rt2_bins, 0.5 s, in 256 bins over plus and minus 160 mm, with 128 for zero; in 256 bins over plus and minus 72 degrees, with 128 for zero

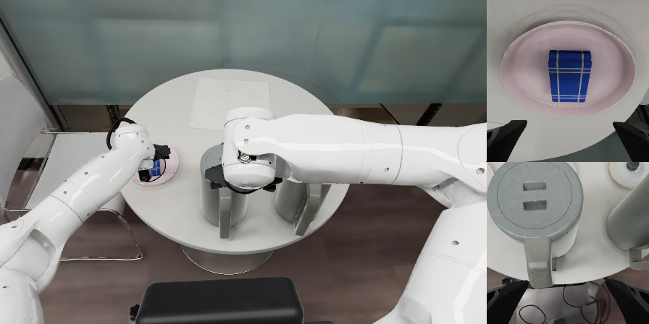R 380 -54 305, 37 -3 -93, -8 -100 0, 65. L 632 217 106, 57 9 -81, -17 99 0, 72. Camera 7 4 870, 62 -9 -78, -6 -100 7

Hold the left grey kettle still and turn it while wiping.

0 128 128 128 128 128 128 26 125 128 139 128 128 128 0
